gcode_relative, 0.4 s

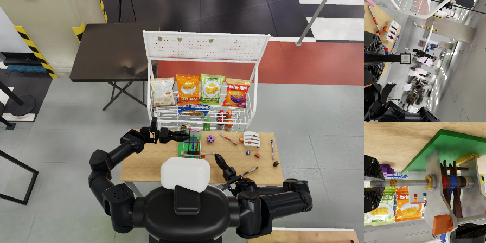R 387 -202 74, 88 46 -13, 15 -1 99, 11. L 452 -23 207, -5 -100 1, -95 5 32, 12. Camera -112 20 1347, 50 -1 -86, 0 -100 1

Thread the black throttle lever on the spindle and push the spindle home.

T1 G91 G1 X-0.4 Y-0.4 Z-0.8 A-0.2 B-7.1 C0.0 S0.0
T2 G91 G1 X0.0 Y0.0 Z0.0 A0.0 B0.0 C0.0 S0.0
